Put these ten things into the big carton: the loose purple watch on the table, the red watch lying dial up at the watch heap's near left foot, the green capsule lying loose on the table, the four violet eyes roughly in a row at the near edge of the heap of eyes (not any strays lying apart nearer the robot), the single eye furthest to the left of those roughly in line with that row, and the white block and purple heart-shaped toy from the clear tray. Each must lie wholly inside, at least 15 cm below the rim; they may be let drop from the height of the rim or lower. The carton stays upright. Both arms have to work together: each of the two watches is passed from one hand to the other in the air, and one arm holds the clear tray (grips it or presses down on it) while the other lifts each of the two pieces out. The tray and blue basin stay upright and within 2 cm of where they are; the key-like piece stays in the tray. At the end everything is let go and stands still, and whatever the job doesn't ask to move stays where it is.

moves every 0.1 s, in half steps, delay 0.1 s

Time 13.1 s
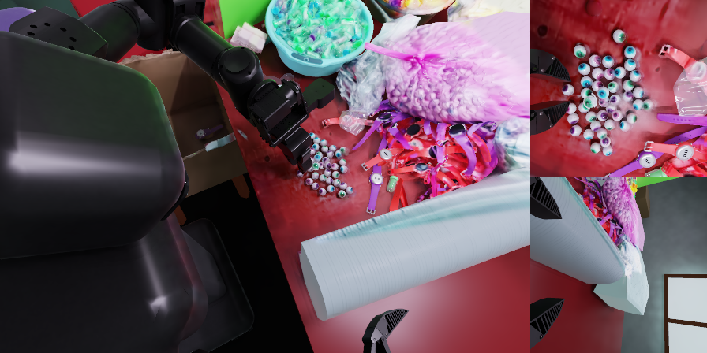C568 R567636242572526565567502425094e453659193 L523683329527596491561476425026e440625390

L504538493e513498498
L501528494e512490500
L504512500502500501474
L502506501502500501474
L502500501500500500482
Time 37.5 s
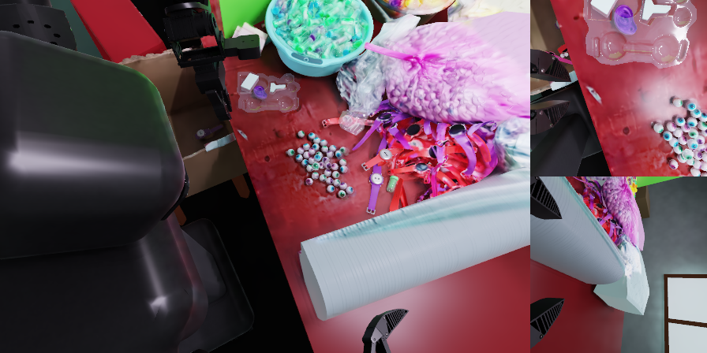C568 R567636242572526565567502425094e453659193 L483673360521596484510481402025e403597395

L638488364521426520500e704616509
L626496357519430523500e733602484
L622500357516436519500e758532463
L621508366515452514500e752488439
L625514385515464509500e729468416
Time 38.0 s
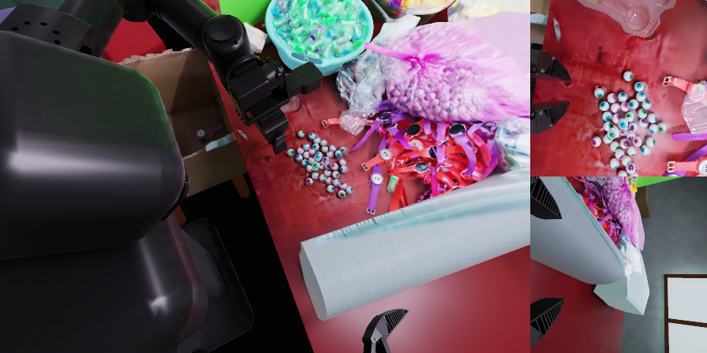C568 R567636242572526565567502425094e453659193 L510672336515599502553494416025e437610395

L597518419511484505500e653474423
L568520455506496501500
L532512482
L510504495
hold
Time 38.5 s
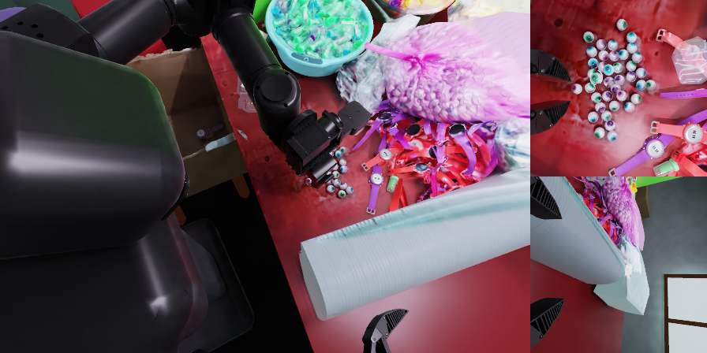C568 R567636242572526565567502425094e453659193 L528676320511599510562501422025e468608381

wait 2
L503526507497488501500
L504552512496478500500
L498562511498484503500
L497556505e508494495
L502540501e514478497
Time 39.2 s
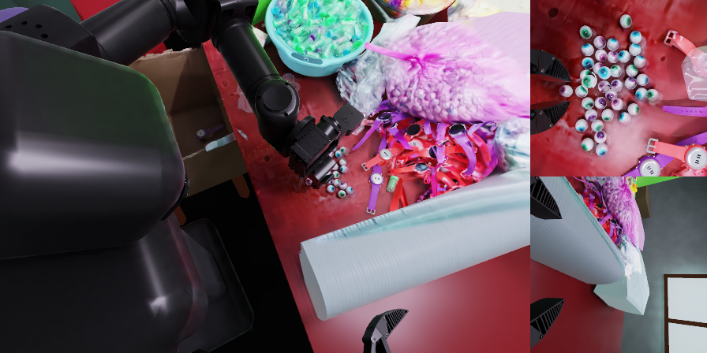C568 R567636242572526565567502425094e453659193 L529687321509599508570499428025e468611381

L503524507
L501510506501500498475
L500504500500500500475
L498500499500500500482e507480500
L498500499500500500486e507480500
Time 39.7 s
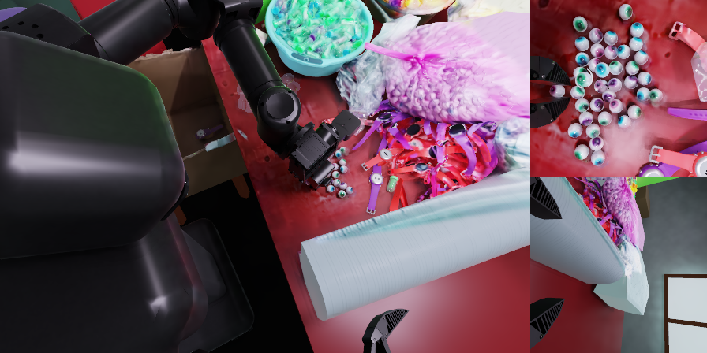C568 R567636242572526565567502425094e453659193 L529689322510599509570500429014e470608380

L500500500500502500486
L498500499500500500486
hold
R522496514499502502500 L497474501
R545492526495502504500 L496448500
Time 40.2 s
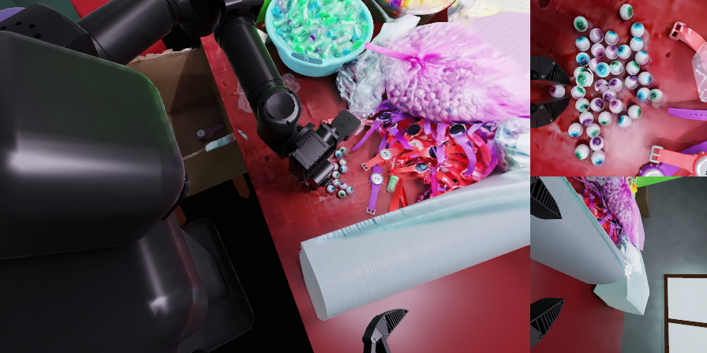C568 R569637242572527563566502424094e460659193 L528688322509599509570500428014e468605382

R579480554492502505500e661510491 L478420520497506498490
R602476570491504506500e699500513 L455410538495512497490
R589474602489502510500 L424432566491520495490
R569478625487502513500 L401458575485528493490
R520480642487500513500 L387482588484528495490
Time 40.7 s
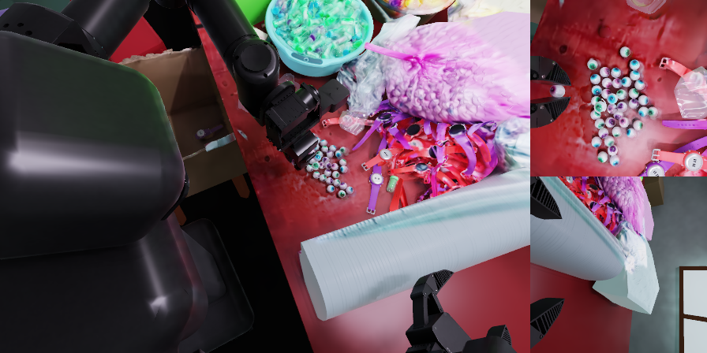C568 R587633262572538559563501423094e495659198 L513672334512599501559494419014e448598392

R494498642483506520500e643430532 L384494588486530496490
R461502669480506525500e641426543 L384500588485530498490
R438504687478506528500e641416554 L386500589485528498490
R422520699473506533500e637412575 L387502592486528496490
R413540700467508538500e630406594 L387502592484528495490
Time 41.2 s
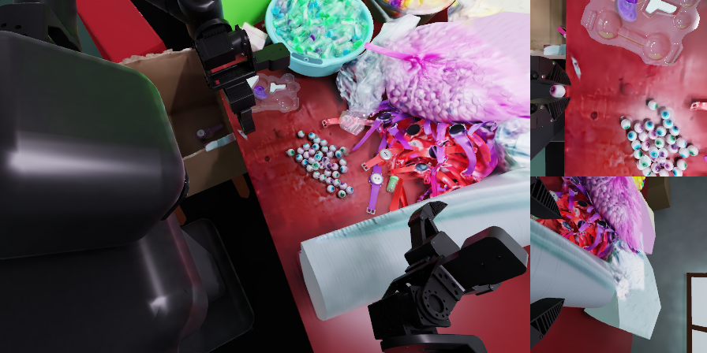C568 R585630289569545557562503422094e517648206 L483673355513598484532480407015e406596397

R422578690460508541490e620398598 L387518583484528495490
R438604669459508540490e599398602 L389534577484530495490
R473624631461506537474e563424600 L390560556493516500490
R497626604467504531478 L391582543503504502490e421490456
R514622579475504529469 L398602512505500503490e434482459
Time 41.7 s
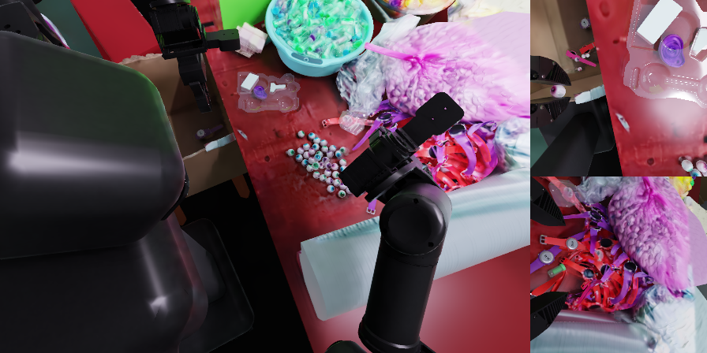C568 R574652325552577537557501418073e534632227 L455685373512596475514473405015e383596389

R514618572479504527478e507460587 L406612496506502506490
R516592550483504520479e511456566 L410616486503500507490
R513566536486504515487 L413616484502500504490
R510532518493502507493 L431592486501500503490
R504512505 L445568487500498504490e506494506
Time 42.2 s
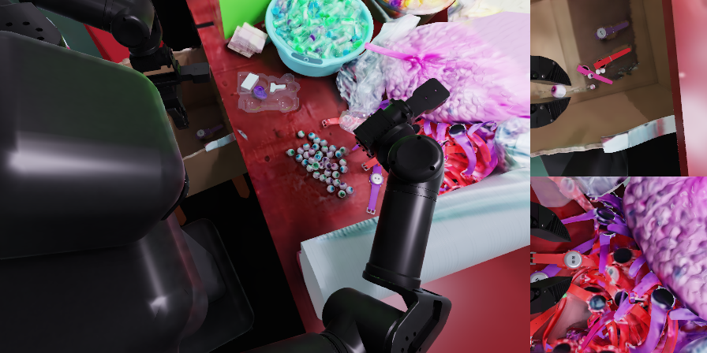C568 R576673338539588526555500417045e536625243 L435713374509598481514480403015e374594383

Re512480491 L474534493499498502514e509494508
Re516476489 L486512492498500503514
R504498498 L502500497498500499512
L506500499498500499506
L506500499
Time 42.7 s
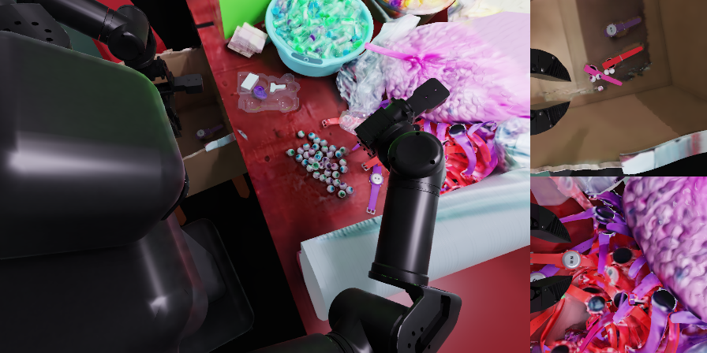C568 R577673338539588526555500417044e537622243 L431717374507598481515480403027e375593384

L504500498
hold
hold
hold
hold
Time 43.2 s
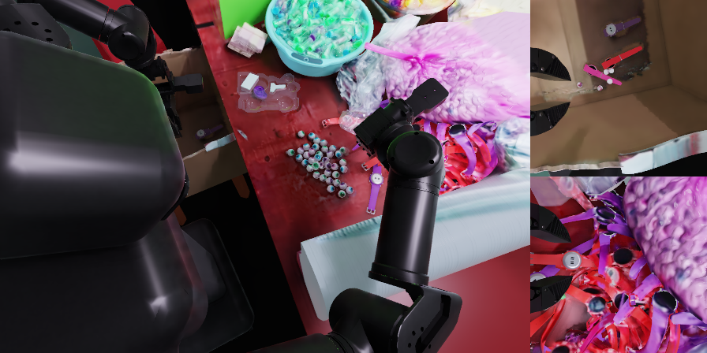C568 R577673338539588526555500417044e537622243 L432717373508598481515480403027e375593384

hold
hold
hold
hold
hold
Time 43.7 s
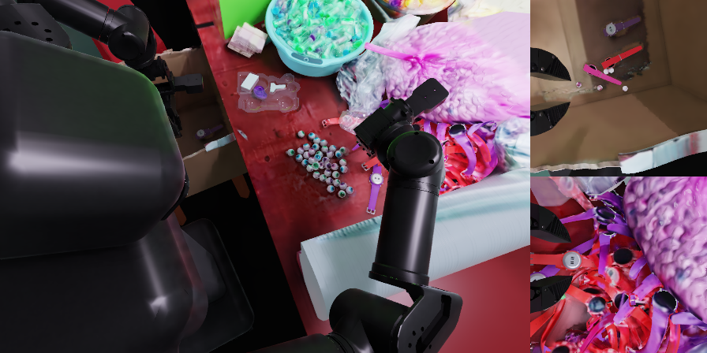C568 R577673338539588526555500417044e537622243 L432717373508598481515480403027e375593384

R508524503500502500500
R515550507502506501500
R514562504
R508558503
R506540501
